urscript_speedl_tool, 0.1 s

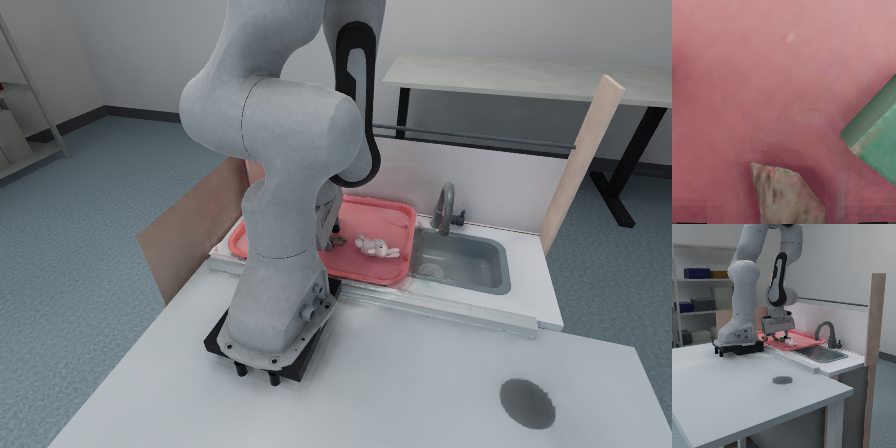R -10 517 644, 26 96 -6, 22 0 98, 54. Camera 541, 0 60 80, 100 0 0

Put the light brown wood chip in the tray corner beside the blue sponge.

speedl(in_tool([0.000, 0.000, 0.000, 0.00, 0.00, 0.00]), a=5)
rq_move(98)
